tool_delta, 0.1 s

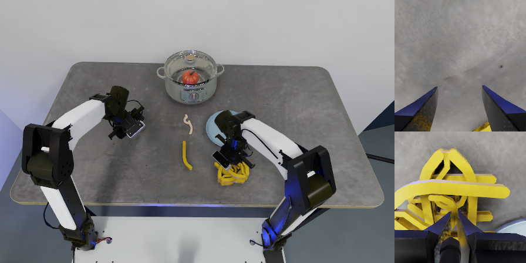R 141 774 409, 4 100 1, -64 2 77, 5. L -237 780 551, 19 95 24, -72 30 -62, 45. Camera 852, 1 82 57, 100 -2 0

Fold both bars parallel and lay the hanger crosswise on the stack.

R502500523499501490495 L442520510476511545486
